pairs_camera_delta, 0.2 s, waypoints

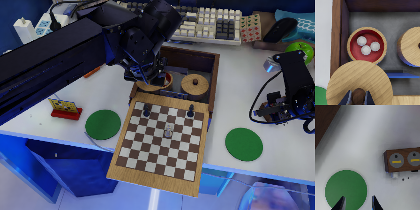R 253 4 573, -14 8 99, 97 -21 15, 25. L -17 -68 605, 11 10 99, 98 17 -12, 13. Camera 605, 0 -58 -82

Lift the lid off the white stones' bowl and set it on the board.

R: position x=+0 y=+0 z=+0 rotation rx=+0.0 ry=+0.0 rz=+0.0 grip=+1 | L: position x=-4 y=+8 z=-46 rotation rx=-0.2 ry=+0.0 rz=+0.5 grip=-13
